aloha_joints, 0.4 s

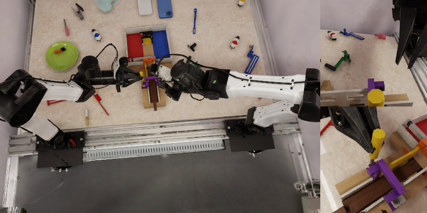R joints 69 80 55 -19 6 4, 163 -37 160, 36 64 -68, 88 -48 1, 15. L joints -42 97 30 56 46 -1, 207 45 144, 1 -99 -12, -99 -3 15, 12. Camera -143 -11 912, 28 -2 -96, -8 -100 0
[-0.738, 1.688, 0.531, 0.972, 0.809, -0.013, 0.13, 1.198, 1.390, 0.959, -0.328, 0.103, 0.070, 0.16]

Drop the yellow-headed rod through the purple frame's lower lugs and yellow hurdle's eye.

[-0.745, 1.712, 0.527, 0.997, 0.780, -0.012, 0.00, 1.198, 1.390, 0.959, -0.328, 0.103, 0.070, 0.15]
